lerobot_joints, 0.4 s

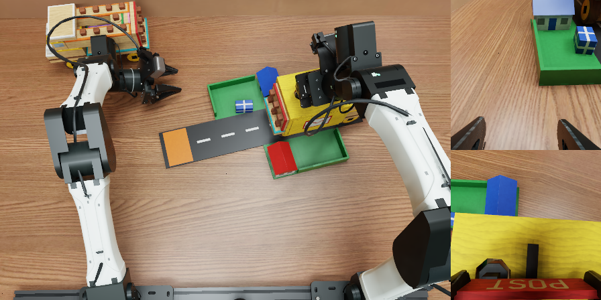R joints 10 101 86 -45 -4 -5, 434 -168 187, 50 15 -85, 27 -96 -1, 83. L joints 7 152 118 -46 69 79, 530 155 45, 18 -92 -35, -98 -19 -1, 53. Camera 31 40 899, 34 -1 -94, -2 -100 0
{"right_j1.pos": 9.7, "right_j2.pos": 100.7, "right_j3.pos": 85.8, "right_j4.pos": -44.8, "right_j5.pos": -4.1, "right_j6.pos": -5.4, "right_grip.pos": 89, "left_j1.pos": 7.3, "left_j2.pos": 152.3, "left_j3.pos": 118.3, "left_j4.pos": -45.7, "left_j5.pos": 69.1, "left_j6.pos": 79.3, "left_grip.pos": 57}

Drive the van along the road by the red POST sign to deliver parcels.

{"right_j1.pos": 13.2, "right_j2.pos": 99.2, "right_j3.pos": 84.0, "right_j4.pos": -44.9, "right_j5.pos": 5.0, "right_j6.pos": 10.8, "right_grip.pos": 45, "left_j1.pos": 7.3, "left_j2.pos": 152.3, "left_j3.pos": 118.3, "left_j4.pos": -45.7, "left_j5.pos": 69.1, "left_j6.pos": 79.3, "left_grip.pos": 58}
